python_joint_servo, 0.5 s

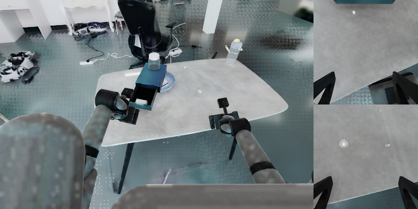R joints 6 15 -1 -97 0 40 -1, 585 -271 50, 73 -11 -68, 5 -98 20, 89. L joints 0 22 -6 -118 17 80 -5, 533 197 126, 45 -12 -89, -26 -97 0, 77. Torso joints 702. Base. Camera 64 64 678, 71 0 -71, 0 -100 0
right.servo_j([0.105, 0.261, -0.021, -1.700, 0.001, 0.705, -0.011])
right.gripper.move(0.089)
left.servo_j([-0.005, 0.385, -0.099, -2.057, 0.289, 1.402, -0.090])
left.gripper.move(0.077)
torso.move(0.702)
base.move(0.000, 0.000, 0.000)

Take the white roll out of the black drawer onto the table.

left.gripper.move(0.078)
base.move(0.024, 0.001, -0.011)
